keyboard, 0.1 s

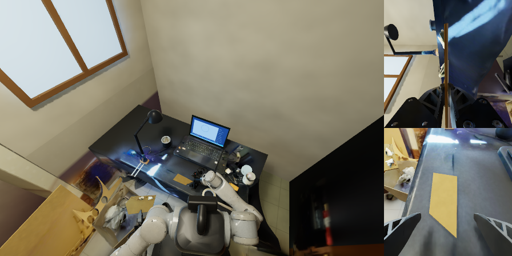R 12 1187 447, -63 73 26, 40 2 92, 80. L -366 1293 244, -14 -3 99, 1 100 3, 3. Camera 1240, 1 77 64, 100 -2 0

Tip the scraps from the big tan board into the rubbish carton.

R> d16 r12 s1 L> a24 f6 s6 q3 x3
